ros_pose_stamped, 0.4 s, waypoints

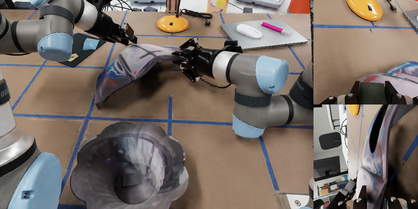R 507 -14 87, 67 66 -34, -33 -15 -93, 22. L 607 149 81, 47 -57 -68, -37 -82 44, 38. Camera -68 11 481, 68 5 -73, 6 -100 -1
right_pose: {position: {x: 0.5066, y: -0.0142, z: 0.0867}, orientation: {x: -0.735, y: 0.364, z: -0.189, w: 0.540}}
right_gripper: {position: 0.0219}
left_pose: {position: {x: 0.6067, y: 0.1489, z: 0.0805}, orientation: {x: 0.908, y: -0.112, z: 0.290, w: 0.279}}
left_gripper: {position: 0.0376}

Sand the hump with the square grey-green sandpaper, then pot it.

right_pose: {position: {x: 0.5066, y: -0.0142, z: 0.0867}, orientation: {x: -0.735, y: 0.366, z: -0.188, w: 0.538}}
right_gripper: {position: 0.0003}
left_pose: {position: {x: 0.6127, y: 0.1542, z: 0.0770}, orientation: {x: 0.911, y: -0.102, z: 0.278, w: 0.288}}
left_gripper: {position: 0.0003}
